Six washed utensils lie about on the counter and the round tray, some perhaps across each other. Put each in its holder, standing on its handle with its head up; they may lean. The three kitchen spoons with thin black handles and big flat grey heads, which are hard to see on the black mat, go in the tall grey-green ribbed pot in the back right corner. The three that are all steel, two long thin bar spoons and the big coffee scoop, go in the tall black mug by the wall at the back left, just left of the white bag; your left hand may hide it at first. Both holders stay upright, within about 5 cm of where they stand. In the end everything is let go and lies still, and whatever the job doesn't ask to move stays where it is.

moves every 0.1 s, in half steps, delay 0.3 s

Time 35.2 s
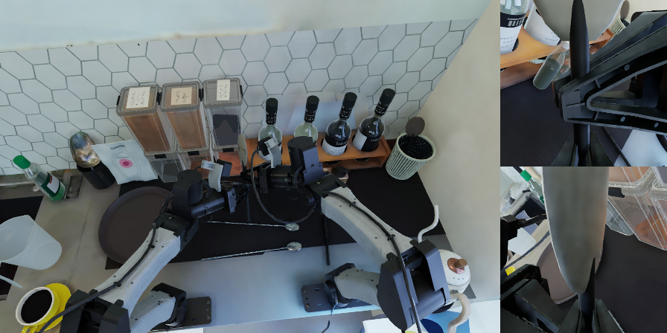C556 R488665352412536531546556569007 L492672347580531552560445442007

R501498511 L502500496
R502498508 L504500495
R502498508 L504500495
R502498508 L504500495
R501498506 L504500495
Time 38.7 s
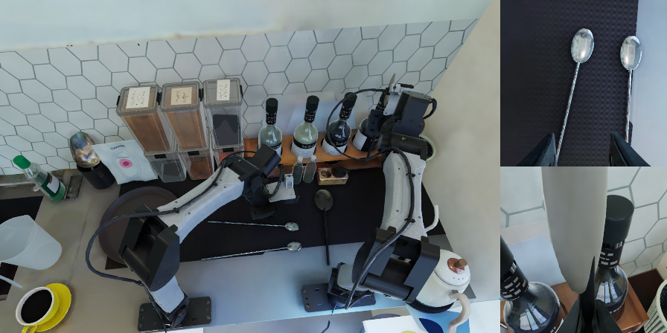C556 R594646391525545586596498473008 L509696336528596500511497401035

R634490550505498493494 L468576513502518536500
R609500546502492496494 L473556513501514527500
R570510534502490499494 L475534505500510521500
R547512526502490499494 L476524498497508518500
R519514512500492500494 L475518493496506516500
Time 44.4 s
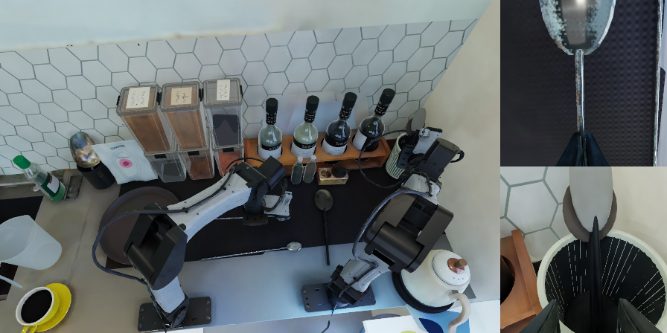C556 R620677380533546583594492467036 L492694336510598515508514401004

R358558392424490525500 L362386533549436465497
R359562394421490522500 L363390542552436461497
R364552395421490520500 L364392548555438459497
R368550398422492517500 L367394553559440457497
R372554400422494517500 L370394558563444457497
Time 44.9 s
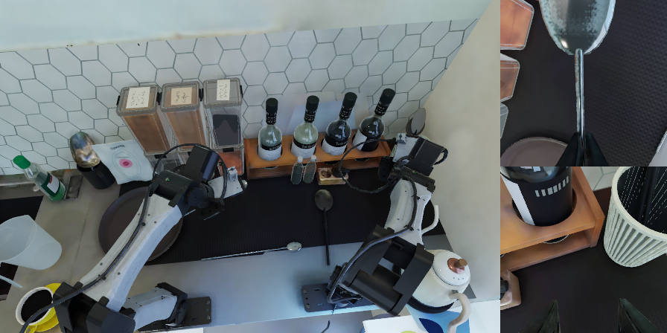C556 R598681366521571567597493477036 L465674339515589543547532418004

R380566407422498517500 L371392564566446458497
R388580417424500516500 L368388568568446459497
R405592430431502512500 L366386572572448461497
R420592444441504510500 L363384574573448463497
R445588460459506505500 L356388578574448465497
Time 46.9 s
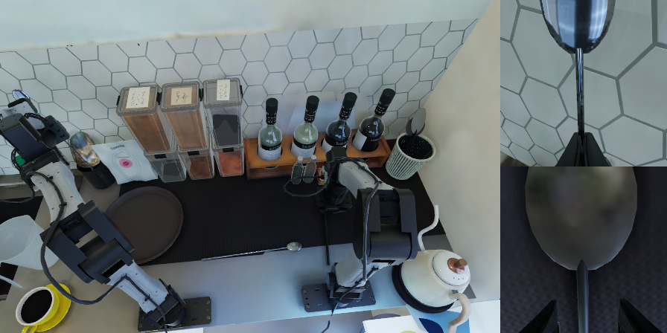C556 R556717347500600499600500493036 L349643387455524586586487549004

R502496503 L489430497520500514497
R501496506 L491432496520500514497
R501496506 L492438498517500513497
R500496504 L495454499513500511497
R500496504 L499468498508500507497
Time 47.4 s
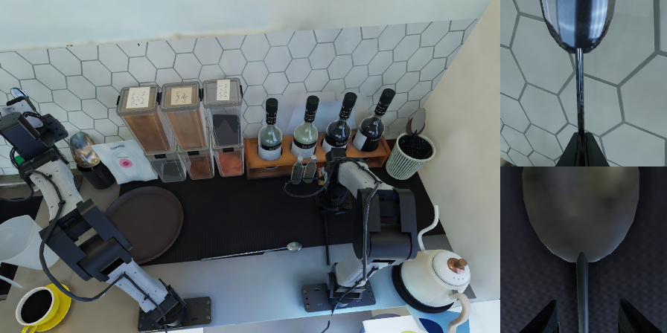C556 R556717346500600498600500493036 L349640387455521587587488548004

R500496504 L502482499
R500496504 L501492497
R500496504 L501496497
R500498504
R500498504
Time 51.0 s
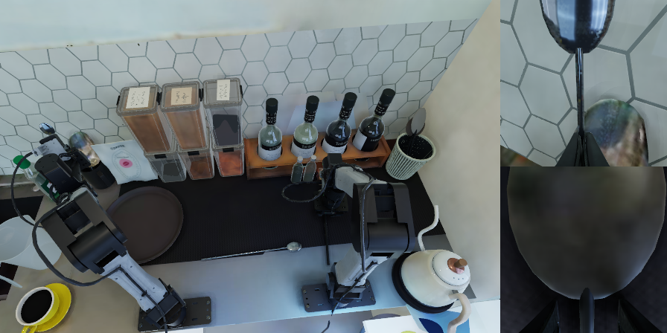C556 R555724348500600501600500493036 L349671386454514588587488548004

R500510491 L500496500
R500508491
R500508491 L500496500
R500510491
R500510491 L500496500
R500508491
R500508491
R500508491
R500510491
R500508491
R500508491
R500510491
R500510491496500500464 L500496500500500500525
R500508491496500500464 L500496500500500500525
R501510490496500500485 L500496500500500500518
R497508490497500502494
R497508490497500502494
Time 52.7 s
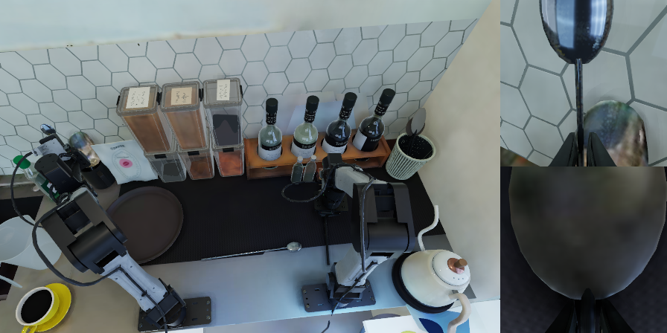C556 R555724348501600501600499493007 L349671386454513588587488548027

R497508490497500502494
R498496488 L513490486
R497482486 L524484473
R498454485 L554478449498502501500
R499426482498500501494 L580480431496504500500
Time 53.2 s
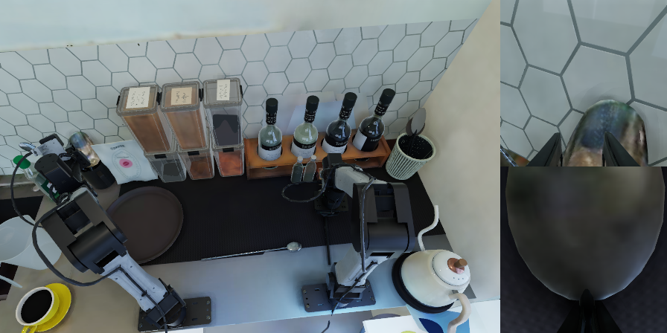C556 R555724348501600501600499493007 L349671386454513588587488548027

R507388492516504496494 L614490421484514504500
R515362503535508489494 L638500419474526510500
R529352506549512481494 L657516424462538517500
R541352511557514474494 L669534429454546520500
R550360520559516471494 L677556436445554520500
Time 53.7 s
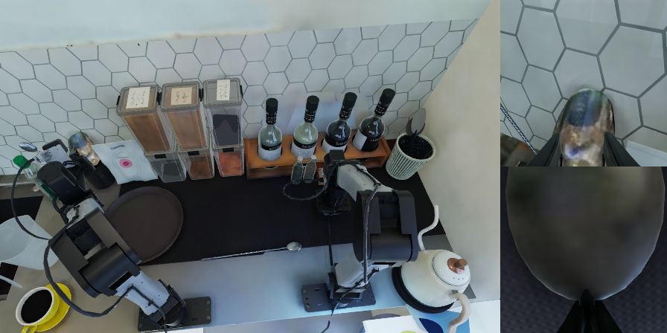C556 R556713346502600506600498491007 L364662372456513589589492545027

R560366528563518469494 L682576435437556520500
R569366541567520469494 L684590434432558518500
R578364552572520468494 L684600432429560520500
R590356564576520468494 L682608428424560520500
R594352573578518467494 L679608426423560523500
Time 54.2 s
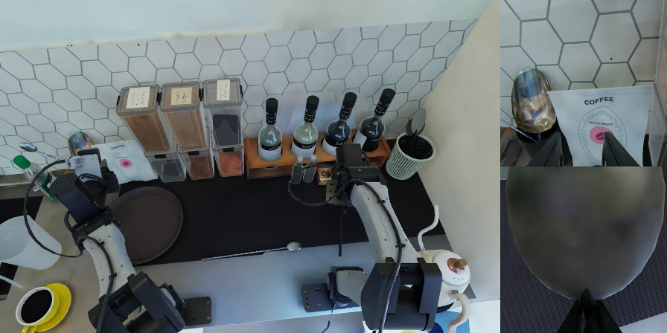C556 R563689347519590538597487481007 L396658358478527594597518517027

R597350578577516465494 L672598422424558527500
R599346581577514465494 L663586418427556530500
R601346585575512466494 L653584417428552534500
R602346587572510466494 L643584416430550538500
R601350592566506470494 L635586418432546541500
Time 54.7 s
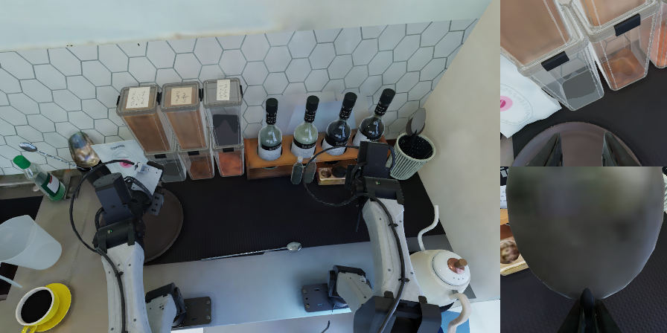C556 R578672356537569562592483464007 L431668348507556583591530471027

R600348595562502472494 L626586421432544543500
R601340597557500474494 L621588426434540542500
R598334596552498475494 L619582430439540542500
R598344596543494478494 L620582432443540542500
R597358594533494481494 L622582435446542538500
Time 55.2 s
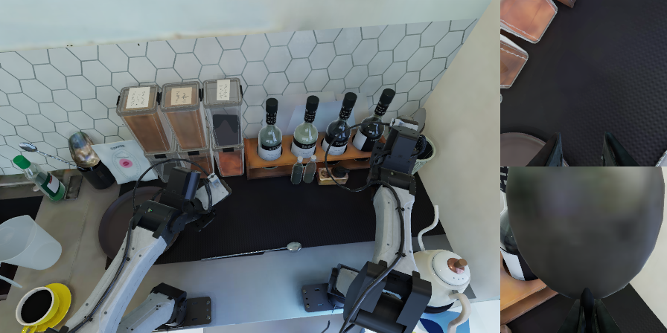C556 R601657372552544573585483450007 L470682334522587544556525421027

R594382592526492485494 L617594438447542537500
R589402587521492488494 L612602438449542536500
R575428575516492488494 L587606443457532529500
R562446564515494489494 L567604448466526522500
R542458545513494490494 L529586458477514516500
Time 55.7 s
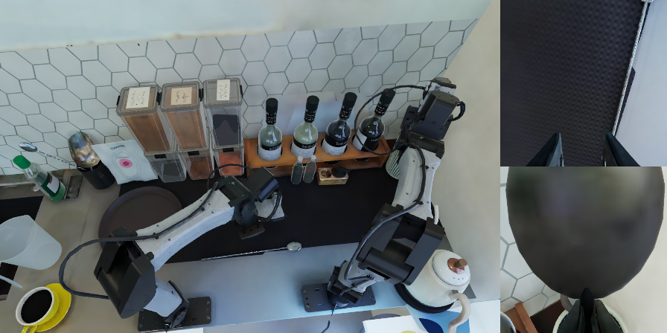C556 R620643390555533577583485447007 L496696326510599512526509404027

R530460533513496490494 L514570471485508511500
R519452517515496489494 L504544479490504506500
R511442507516498488494 L494532478491504508500
R508436502516498488494 L485528474490504510500
R508434502515498487494 L479530471489504513500
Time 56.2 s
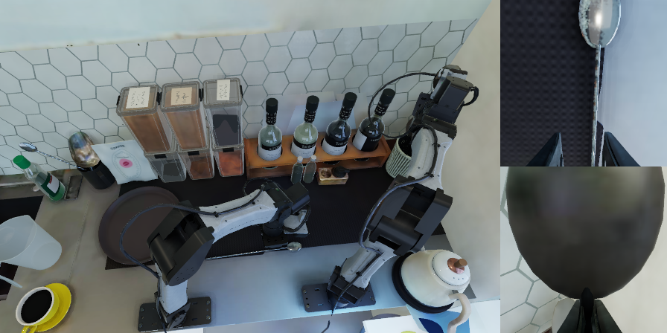C556 R631645401553533578584486448007 L510712322504600499514498401027

R508434502515498487494 L476530470487504514500
R508436502516498488494 L476528470487504514500
R506444503515498489494 L478524473489502513500
R504460502511498491494 L482516480492502509500
R500476500506498494494 L489508488494500506500
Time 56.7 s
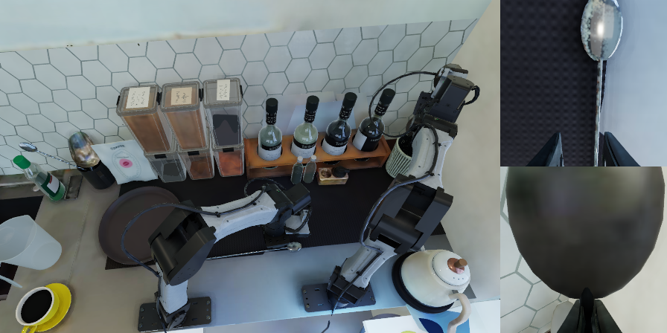C556 R631643401553532578584486448007 L511713321504600499513498401027

R499488498 L495500496
R499492498 L497500499
R499494498
R499496498
R498496497
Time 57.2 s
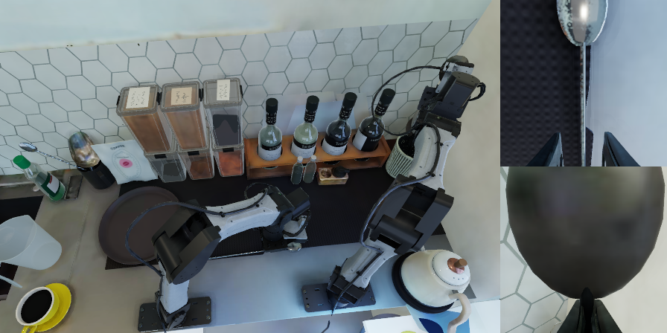C556 R632638402554525580584485449007 L508715318500600494513494401027

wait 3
R500516496 L503508501
R499532494 L503518498500502500500
R498564492 L505528497
R499590489 L503536498
R498602488 L506534499
R499598489 L507528501
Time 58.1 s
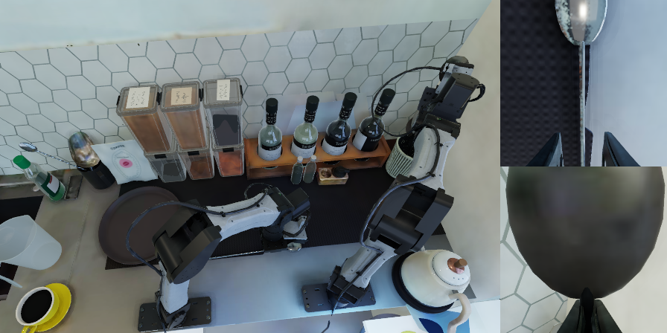C556 R632641402554525580584485448007 L508717318499600494513494401027

R499588489507500496494 L510522501
R500582491510500494494 L507518501
R501576495509500495494 L507518501
R502578496507500496494 L506520499
R504572500 L504516500
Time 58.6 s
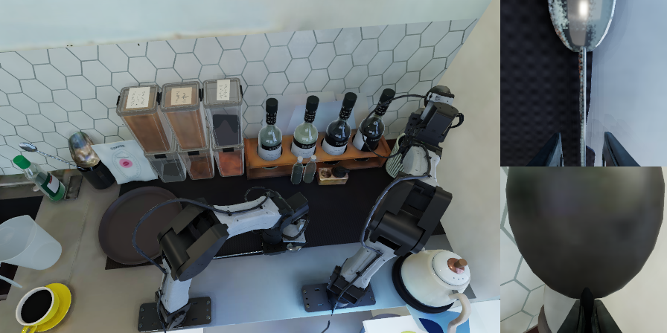C556 R631663399553528580584485449007 L508722318498600493513494401027

R503576498 L504512500
R503572498 L504506500
R501568497 L504504500
R499556498 L504504500
R497550499 L504506500
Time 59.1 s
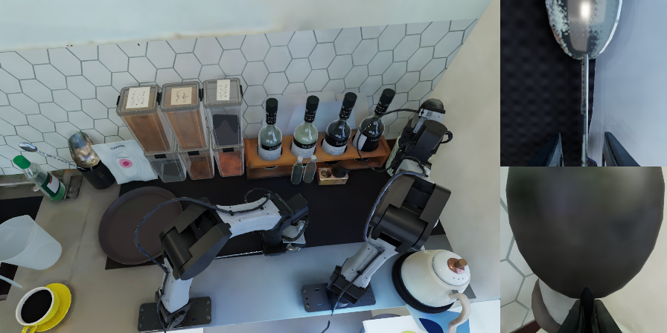C556 R632671398554524581584485448007 L508723318499600493513494401027

R497544499496500505494 L504504500
R496544498496500505494 L504504500
R496548498494500506494 L504504500
R496550498492500507494 L504506500
R497544499492500507494 L504506500
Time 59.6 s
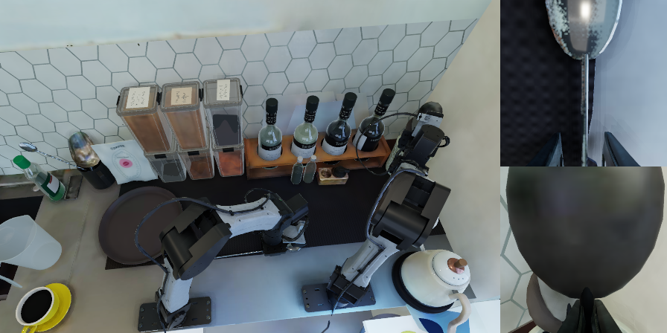C556 R632673398555521581584484448007 L508723318499600493513494401027

R497528499496500505494 L504504500
R497510499 L504504500
L504506500
L504506500
L504506500
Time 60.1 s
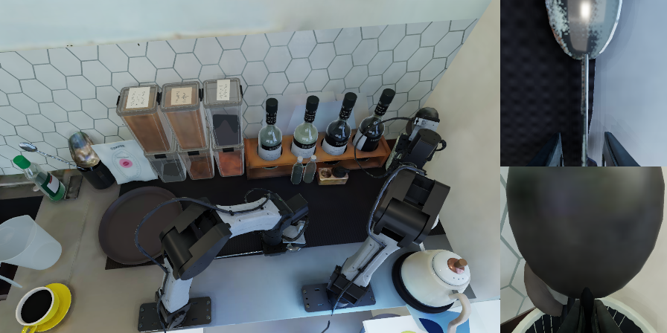C556 R632679397554525580584484448007 L508723318499600493513494401027

R498498501501500502530 L504504500502502499472
R498498501501500502530 L504504500502502499472
R500498500500500500522 L503504498502502499489
L503504498
L503504498
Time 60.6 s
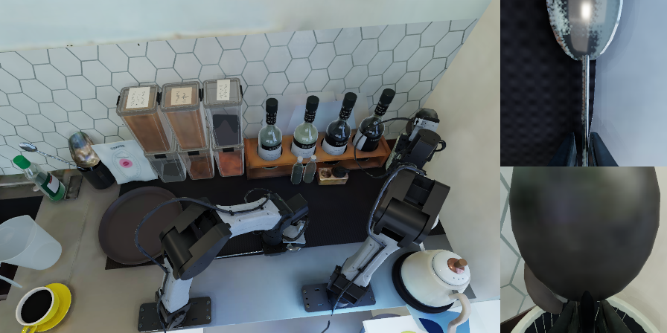C556 R632679397554525580584485448035 L508723318499600494513494401003

L502504499
R491492489 L500484496
R485486478 L497464495
R471474457497500499500 L483424498503498498497
R459450440497500499500 L466384501505496497497
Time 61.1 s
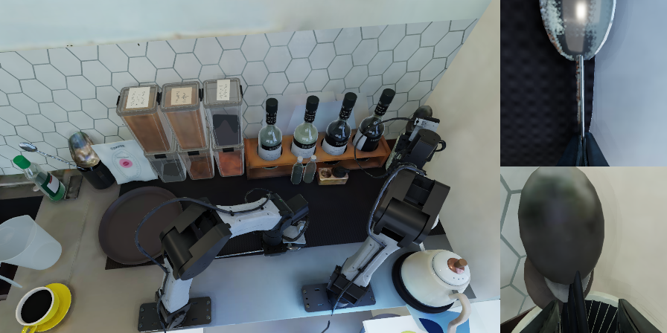C556 R632679397554525580584485448036 L508723318499600494512494401004

R445430421493498504500 L440340516516484488497
R440426410486500508500 L420316529529472481497
R441446412479498512525 L389320540537460481497
R445474416474500515525 L370338542540452482497
R457508432475500517513 L355362541541446483497
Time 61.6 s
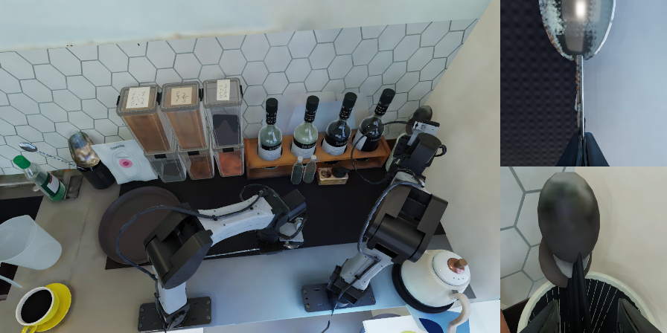C556 R625673388554526580584485448036 L504710317502600496514496401004

R466524444475500517500 L350376544541442483497
R478528462481500511500 L349382550545440481497
R487526473486500508500 L349384554548438479497
R493518483490500506500 L348388557552440477497
R497512486492500502500 L349388558553442476497
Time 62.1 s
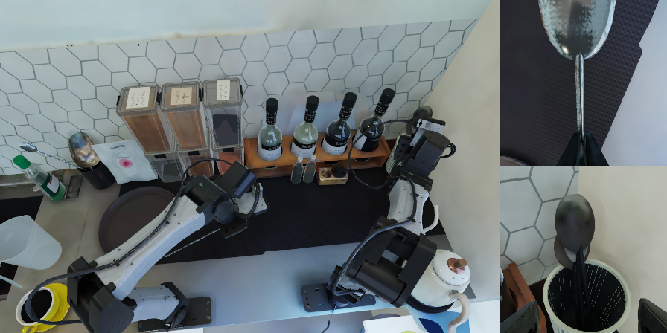C556 R616663376552535578585486450060 L478677327516594529548518414004

R498506488 L355388564559446473497
R499500489 L361386570563448473497
R497500490 L365382577567452473497
R498498492 L366380581570454474497
R498498497 L364378585571456475497
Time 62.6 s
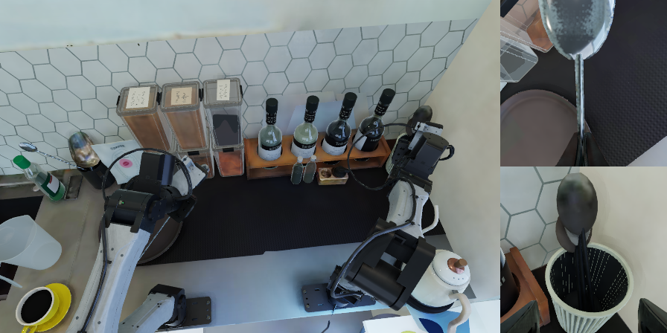C556 R616666374551539577586486450060 L448662337508581558581528449004

L362376588574456476497
L355378589574454476497
L348376589575450478497
L343376587576448480497
L337374586575448482497
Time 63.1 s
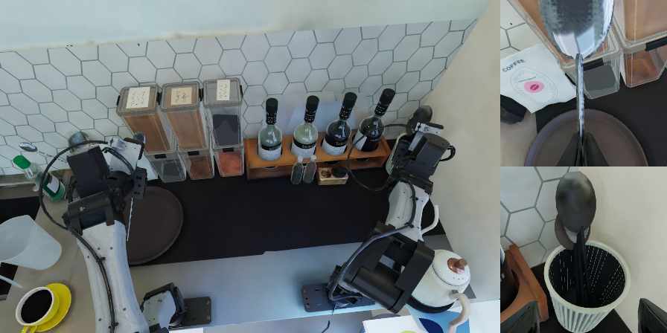C556 R616665373551539577586486450060 L417649350492559580597522493004

L332372584574448485497
L327364580572448489497
L322358576567454496497
L322362572560460500497
L338380563548472507497
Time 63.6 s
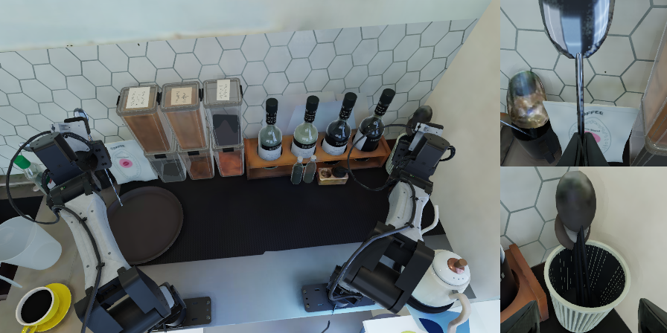C556 R616665373551539577586486450060 L387644368472539588595501530004

L358400553537482509497
L396420536529490511497
L426432524523494512497
L461432508520496511497
L482426501519498512497
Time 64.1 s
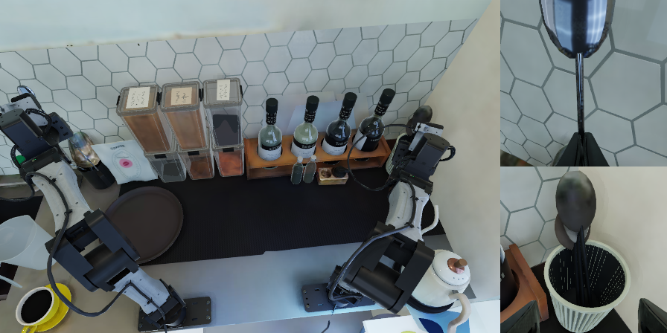C556 R616665373551539577586486450060 L355637385457525587588489547004

L489422493520498514497
L491424492520498514497
L491426492519496512497
L488428491519496512497
L490432490516496512497
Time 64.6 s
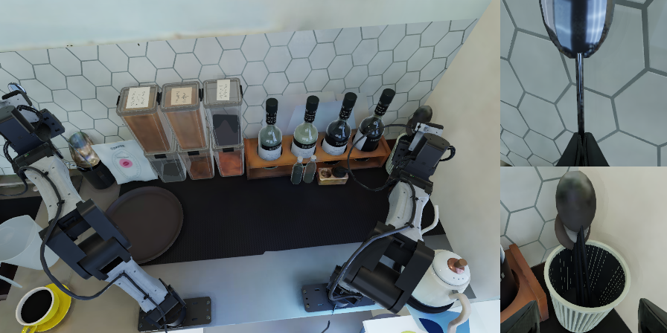C556 R616665373551539577586486450060 L350638388456524587587488547004

L492448491512496509497
L499470494507498505497
L502488496
L504494495
L504496495
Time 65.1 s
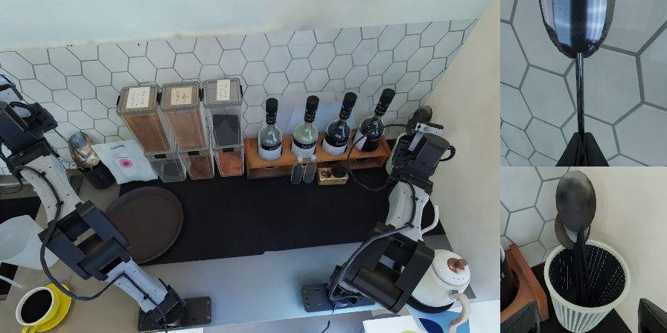C556 R616665373551539577586486450060 L348630387454515588587488548004

L502498496
L504496495
L502498496
hold
L502504499
L500508500
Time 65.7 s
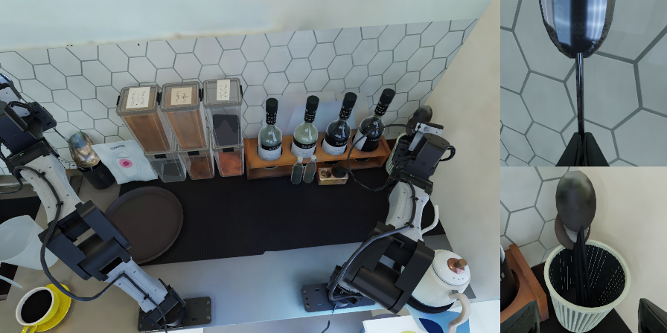C556 R616665373551539577586486450060 L348629387454514588587488548004

L500510500
L501510502
L500510500
L500510500
L500510500
L500508500
L500506500
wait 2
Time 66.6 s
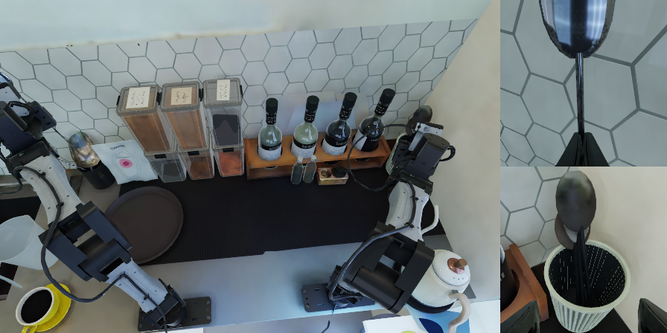C556 R616665373551539577586486450060 L348628387454514588587488548004

hold
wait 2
L500518500
L500536500
L497564499
L497576499
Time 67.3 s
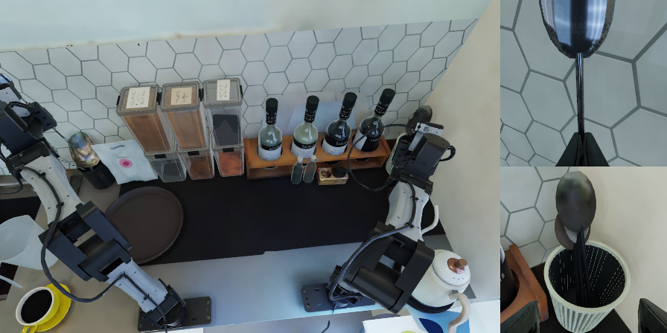C556 R616665373551539577586486450060 L348629387454515588587488548004

L497580499507500508497
L496574500510500510497
L494558501511500512497
L491552505511500512497
L491544508511500512497
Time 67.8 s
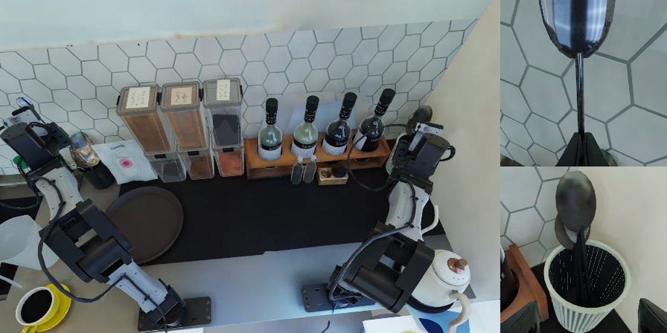C556 R616665373551539577586486450060 L349650386455522587586486548004

L487542510510500510497
L488546511507500508497
L488548511505500504497
L489536509
L489524509
